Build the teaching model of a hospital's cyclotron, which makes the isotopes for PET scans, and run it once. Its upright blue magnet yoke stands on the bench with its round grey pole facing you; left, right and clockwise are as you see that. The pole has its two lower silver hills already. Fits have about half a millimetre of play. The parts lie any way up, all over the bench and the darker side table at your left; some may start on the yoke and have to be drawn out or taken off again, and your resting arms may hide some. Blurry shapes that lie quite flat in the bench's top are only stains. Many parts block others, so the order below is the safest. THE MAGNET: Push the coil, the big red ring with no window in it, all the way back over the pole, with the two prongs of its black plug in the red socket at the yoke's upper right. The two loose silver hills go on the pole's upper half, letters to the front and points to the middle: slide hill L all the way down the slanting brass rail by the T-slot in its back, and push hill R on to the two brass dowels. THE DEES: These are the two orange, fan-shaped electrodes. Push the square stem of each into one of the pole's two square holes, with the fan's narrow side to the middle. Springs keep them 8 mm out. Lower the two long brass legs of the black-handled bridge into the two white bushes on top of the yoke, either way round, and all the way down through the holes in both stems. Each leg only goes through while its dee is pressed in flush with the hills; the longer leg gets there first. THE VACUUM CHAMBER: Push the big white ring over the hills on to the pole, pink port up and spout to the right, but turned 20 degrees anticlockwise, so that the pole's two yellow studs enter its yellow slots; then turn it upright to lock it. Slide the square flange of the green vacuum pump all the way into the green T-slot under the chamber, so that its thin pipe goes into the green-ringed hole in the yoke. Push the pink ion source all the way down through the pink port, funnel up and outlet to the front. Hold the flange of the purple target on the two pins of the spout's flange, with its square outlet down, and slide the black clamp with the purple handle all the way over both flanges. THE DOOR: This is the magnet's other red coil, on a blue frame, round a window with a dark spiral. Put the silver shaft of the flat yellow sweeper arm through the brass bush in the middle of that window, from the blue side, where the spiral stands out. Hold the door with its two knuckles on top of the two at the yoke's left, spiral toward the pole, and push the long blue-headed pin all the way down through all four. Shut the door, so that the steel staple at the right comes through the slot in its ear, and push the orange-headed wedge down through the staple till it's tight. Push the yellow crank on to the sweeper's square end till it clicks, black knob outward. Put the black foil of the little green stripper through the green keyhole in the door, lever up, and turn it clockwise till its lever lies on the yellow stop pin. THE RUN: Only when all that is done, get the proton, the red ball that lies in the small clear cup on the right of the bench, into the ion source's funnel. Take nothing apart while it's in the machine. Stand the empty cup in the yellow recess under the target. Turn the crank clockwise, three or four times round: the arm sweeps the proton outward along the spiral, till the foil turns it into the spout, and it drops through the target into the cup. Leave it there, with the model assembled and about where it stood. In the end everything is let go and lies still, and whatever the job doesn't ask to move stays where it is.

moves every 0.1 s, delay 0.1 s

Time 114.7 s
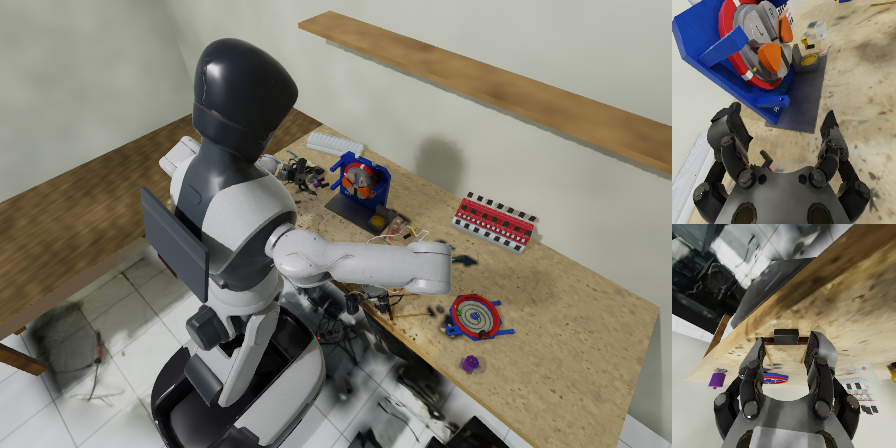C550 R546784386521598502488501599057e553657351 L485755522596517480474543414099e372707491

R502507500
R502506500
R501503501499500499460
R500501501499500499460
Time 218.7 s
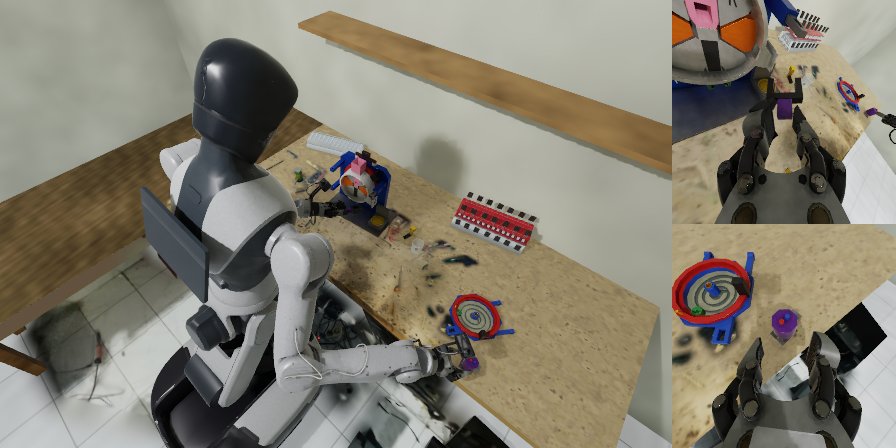C550 R605773337586548515517499402063e476721319 L512750478595526517528455415021e376728450

R514508504
R512505504
R507502503
R506502502
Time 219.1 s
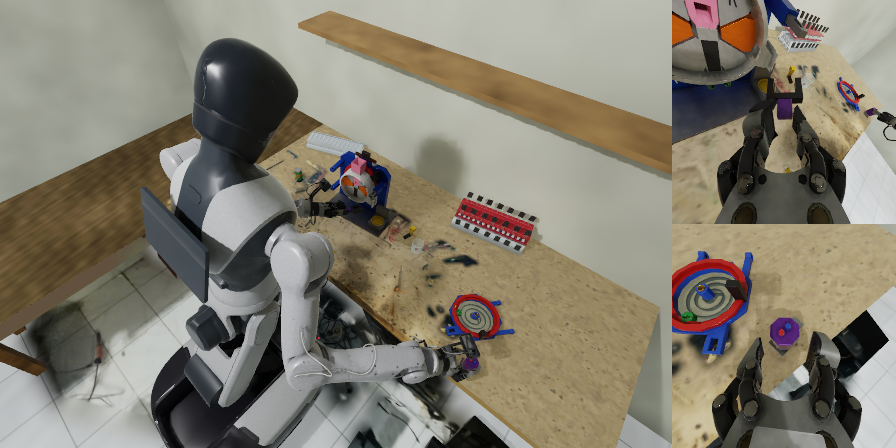C550 R610775338587548515518499402063e482722320 L512750478595526517528455415021e376728450

R507503502
R507503503
R507502503
R507503503
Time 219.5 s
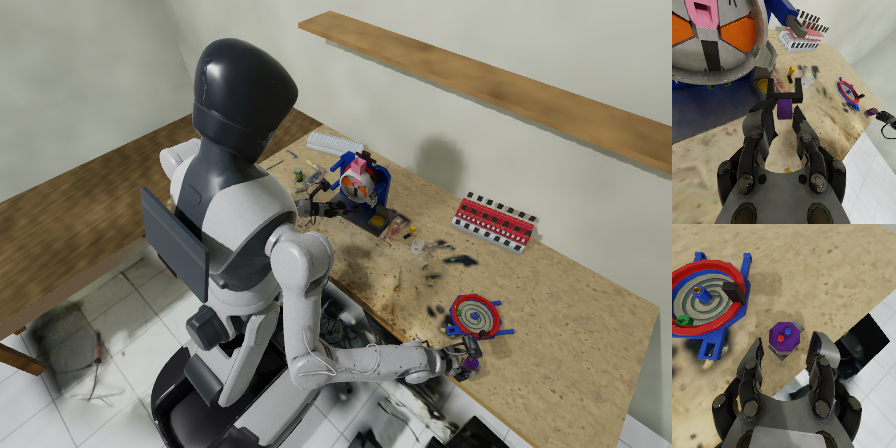C550 R612777338587548515518499402063e484722321 L512750478595526517528455415021e376728450

R506502503
R503501502500499500460
R502500502500499500460
R501500501500499500460
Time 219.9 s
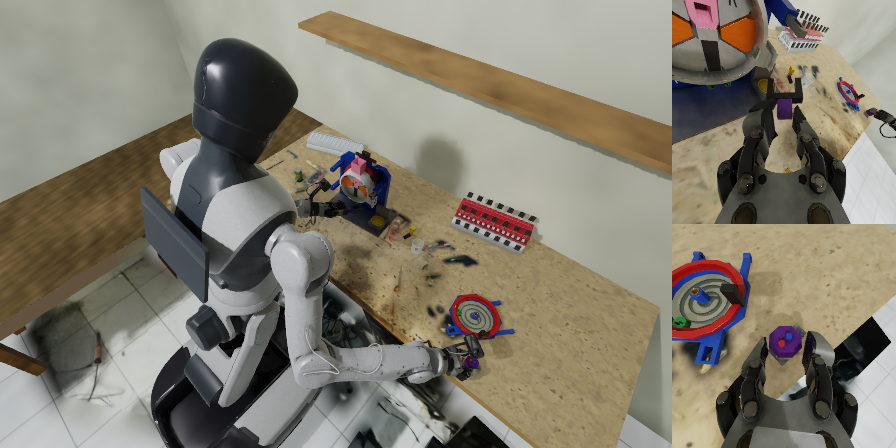C550 R614778339586548516518499402047e486723321 L512750478595526517528455415021e376728450

R501500501500500500460
R500499501500500500460
R500499501500500500460
hold
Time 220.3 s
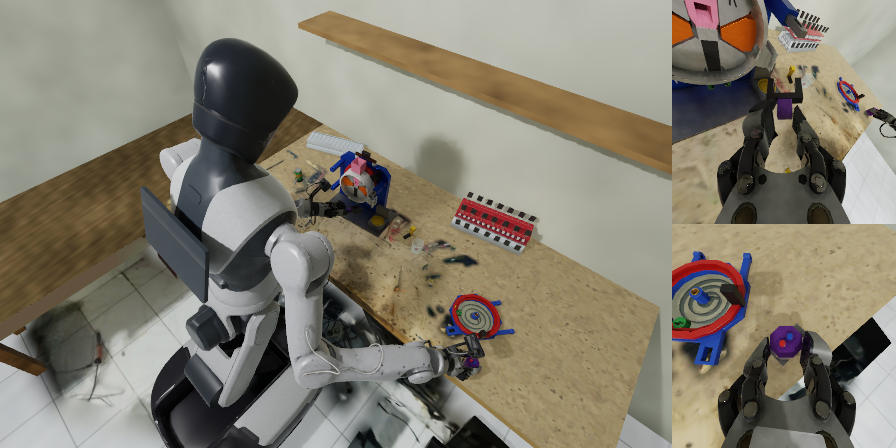C550 R614778339586548516519499402043e486722321 L512750478595526517528455415021e376727451

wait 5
R500485500 L501497500504503505490
R500471500 L502494500508506510490
R501462501502500501490 L505486502511507510490
R500462502503500504490 L506485502511507510490
R499466512505500506490 L506485502511507510490
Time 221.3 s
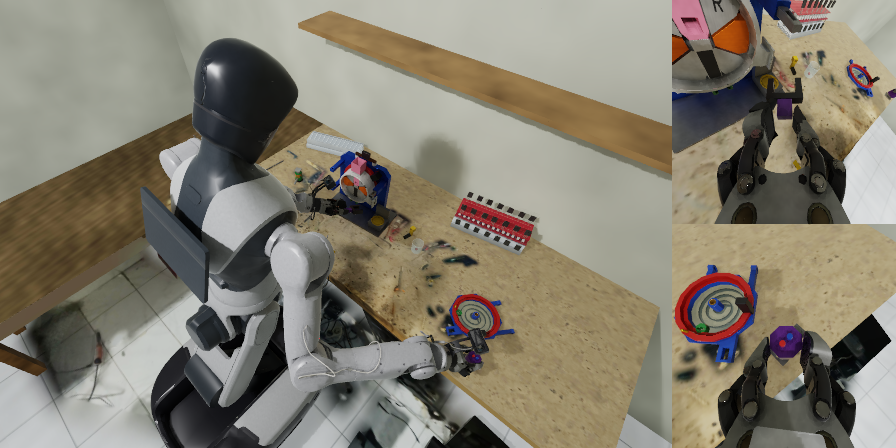C550 R613768340584551517519502402043e485721319 L512749478592538513526468409021e378727457

R497470521507500508490 L506485502511507511490
R494478529507500509490 L505487502510506511490
R495480531507500507490 L505487502510506510490
R493485535507499507490 L503492501506504505490
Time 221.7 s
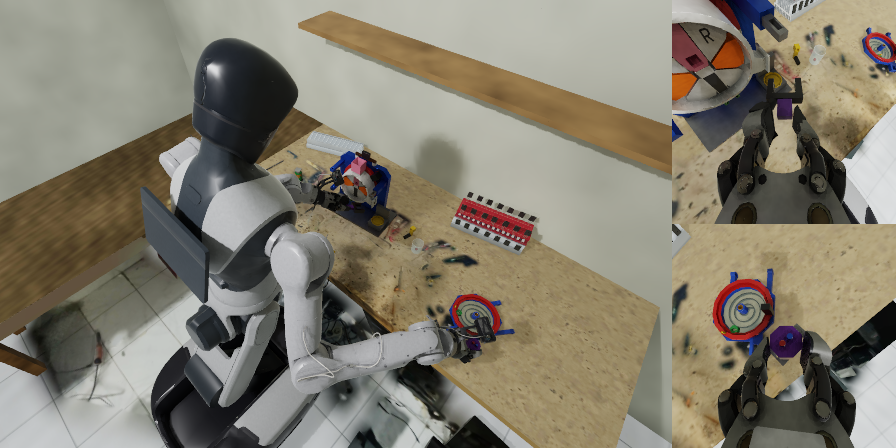C550 R611758349577560521516513402043e486720318 L514744479585552511521486403021e383726465

R492488535507499507490 L503495501
R492490536506499507490
R493491536506500507490
R492492537506499507490
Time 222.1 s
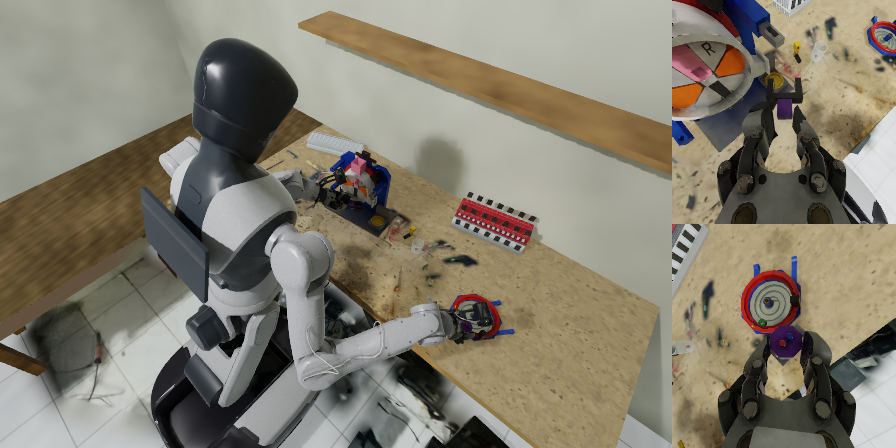C550 R606755362569567527514525404043e489722321 L514743479584553511519490402021e385725468

R492493536506499506490
R492494536506500506490
R491494536506500506490
R491494537505499506490
